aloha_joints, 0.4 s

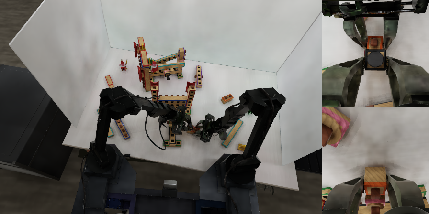R joints 10 19 61 99 28 19, 227 -138 16, 11 49 -86, -97 25 2, 31. L joints -49 21 34 -81 23 -53, 227 -95 73, 2 -61 -79, -97 17 -15, 31. Camera -197 31 996, 50 3 -87, 7 -100 1
[-0.852, 0.369, 0.587, -1.416, 0.407, -0.928, 0.46, 0.183, 0.325, 1.068, 1.735, 0.483, 0.324, 0.46]

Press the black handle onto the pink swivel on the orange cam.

[-0.859, 0.392, 0.549, -1.389, 0.402, -0.956, 0.00, 0.181, 0.318, 1.079, 1.722, 0.478, 0.337, 0.00]
